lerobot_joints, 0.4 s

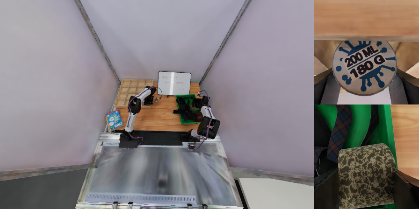R joints -20 80 47 -13 -14 -13, 346 -403 98, 72 -3 -69, -3 -100 1, 70. L joints -27 134 115 -76 -12 62, 402 175 48, 1 22 -98, -100 0 -1, 59. Camera -166 13 953, 51 2 -86, 2 -100 -1
{"right_j1.pos": -20.2, "right_j2.pos": 79.7, "right_j3.pos": 47.3, "right_j4.pos": -13.0, "right_j5.pos": -13.5, "right_j6.pos": -13.3, "right_grip.pos": 78, "left_j1.pos": -26.9, "left_j2.pos": 133.7, "left_j3.pos": 114.6, "left_j4.pos": -76.0, "left_j5.pos": -12.2, "left_j6.pos": 62.5, "left_grip.pos": 66}

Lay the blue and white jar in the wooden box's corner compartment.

{"right_j1.pos": -20.2, "right_j2.pos": 79.7, "right_j3.pos": 47.2, "right_j4.pos": -13.0, "right_j5.pos": -13.7, "right_j6.pos": -13.4, "right_grip.pos": 40, "left_j1.pos": -27.2, "left_j2.pos": 133.2, "left_j3.pos": 112.8, "left_j4.pos": -75.0, "left_j5.pos": -12.0, "left_j6.pos": 63.1, "left_grip.pos": 20}
